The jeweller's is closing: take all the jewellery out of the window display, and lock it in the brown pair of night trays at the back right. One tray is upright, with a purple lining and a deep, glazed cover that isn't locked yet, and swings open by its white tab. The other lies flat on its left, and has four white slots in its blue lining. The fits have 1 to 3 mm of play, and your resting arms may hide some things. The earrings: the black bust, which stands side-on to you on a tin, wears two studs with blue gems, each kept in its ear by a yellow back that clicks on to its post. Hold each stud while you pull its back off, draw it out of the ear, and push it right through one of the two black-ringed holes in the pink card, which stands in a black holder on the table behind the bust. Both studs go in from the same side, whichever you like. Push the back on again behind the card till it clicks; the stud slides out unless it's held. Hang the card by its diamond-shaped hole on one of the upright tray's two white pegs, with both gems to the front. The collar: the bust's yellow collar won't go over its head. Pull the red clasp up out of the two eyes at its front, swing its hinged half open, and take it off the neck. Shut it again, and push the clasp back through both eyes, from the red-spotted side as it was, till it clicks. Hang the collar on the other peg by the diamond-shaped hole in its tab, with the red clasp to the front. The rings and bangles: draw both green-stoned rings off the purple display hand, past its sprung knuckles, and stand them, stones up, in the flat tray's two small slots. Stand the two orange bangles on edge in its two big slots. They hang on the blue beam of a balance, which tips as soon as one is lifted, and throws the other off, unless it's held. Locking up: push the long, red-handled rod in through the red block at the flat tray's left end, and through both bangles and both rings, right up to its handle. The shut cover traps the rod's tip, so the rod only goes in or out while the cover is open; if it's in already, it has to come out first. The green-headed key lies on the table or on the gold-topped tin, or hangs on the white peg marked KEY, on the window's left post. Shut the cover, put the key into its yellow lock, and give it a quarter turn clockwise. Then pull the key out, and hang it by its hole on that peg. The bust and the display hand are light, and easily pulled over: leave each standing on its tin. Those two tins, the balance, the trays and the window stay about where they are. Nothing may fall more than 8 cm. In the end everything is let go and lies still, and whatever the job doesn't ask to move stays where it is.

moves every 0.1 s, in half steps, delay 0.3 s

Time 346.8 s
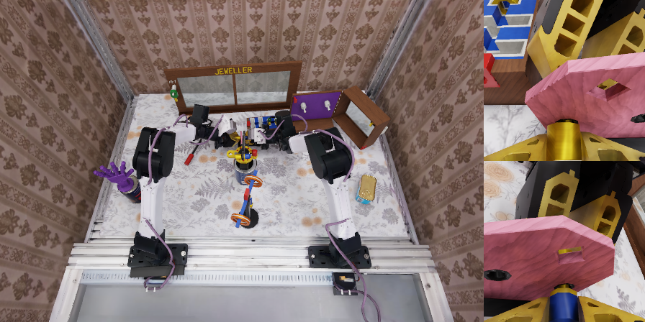C560 R494726412409534524502446584015 L489728412586550511511503401018

R491498495 L508502494
R491498495 L509502496
R491498495 L508502494
R491500495 L509502496
R491500495 L509502496
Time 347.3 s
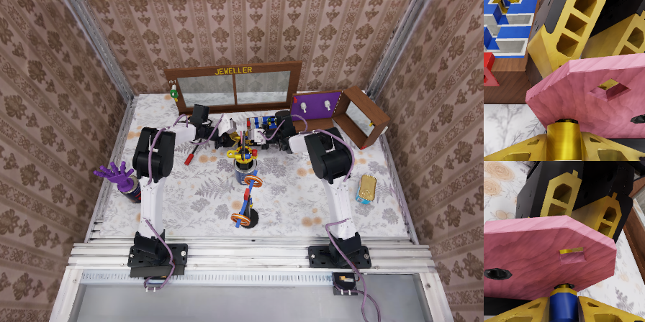C560 R494726412409534524501445583015 L489728412586550511511502401018

R493498495 L509502496
R493498495 L508502494
R493500495 L508502494
R493500495 L508502494
R493500495 L509502496
